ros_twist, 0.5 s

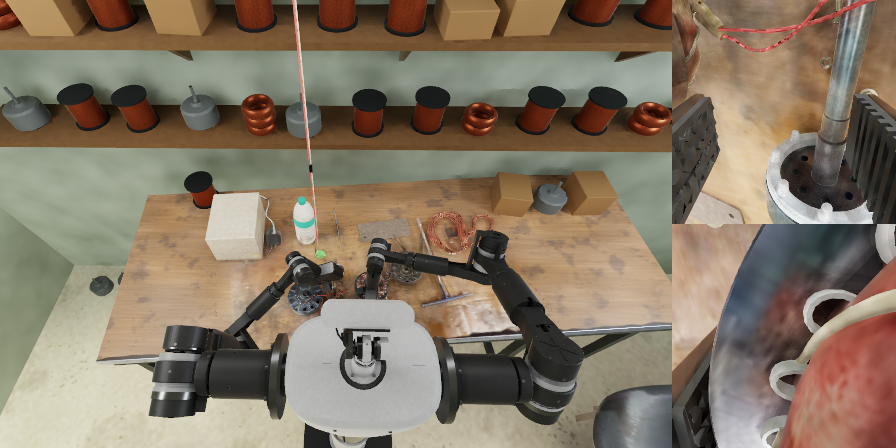R 379 -64 65, -1 -1 -100, 99 -15 0, 32. L 443 72 92, 13 -47 -87, -4 87 -48, 46. Camera -178 43 1380, 57 2 -82, 2 -100 -1

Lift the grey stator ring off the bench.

right_twist: {linear: {x: 0.011, y: -0.006, z: 0.055}, angular: {x: 0.00, y: 0.00, z: -0.29}}
right_gripper: {position: 0.000}
left_twist: {linear: {x: 0.005, y: -0.006, z: 0.012}, angular: {x: -0.17, y: -0.01, z: 0.01}}
left_gripper: {position: 0.052}
